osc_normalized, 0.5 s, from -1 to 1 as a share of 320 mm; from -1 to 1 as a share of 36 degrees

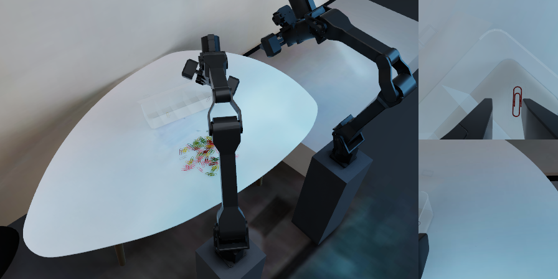R 357 -249 263, 75 1 -66, 0 -100 -1, 86. L 475 -84 99, 46 -32 -83, -82 -51 -26, 15. Camera -321 611 1077, 48 -42 -77, -66 -75 0

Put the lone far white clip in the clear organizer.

[0.000, 0.000, 0.000, 0.000, 0.000, 0.000, -1.00, -0.008, 0.037, -0.015, 0.066, 0.016, -0.038, 0.68]
